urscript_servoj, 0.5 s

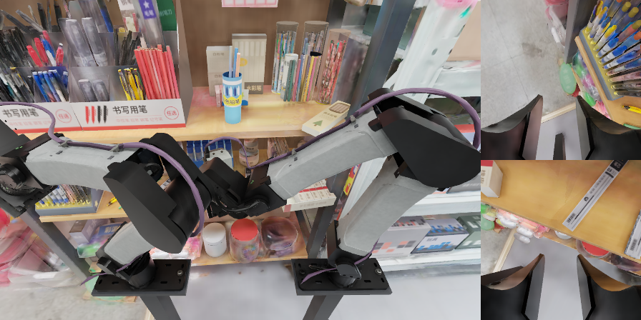R joints 76 80 36 -1 40 35, 167 64 80, 75 37 -55, 43 -90 -2, 37. L joints 70 48 38 -26 0 0, 92 484 167, 27 77 -58, 94 -34 0, 38. Camera -252 -4 561, 78 1 -63, 0 -100 -1
servoj([1.3299, 1.3969, 0.6260, -0.0209, 0.6938, 0.6048]) # right
rq_move(146) # right
servoj([1.2187, 0.8308, 0.6676, -0.4618, -0.0058, -0.0024]) # left
rq_move(144) # left

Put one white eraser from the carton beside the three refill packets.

servoj([1.3323, 1.3843, 0.6287, -0.0213, 0.6922, 0.6012]) # right
rq_move(145) # right
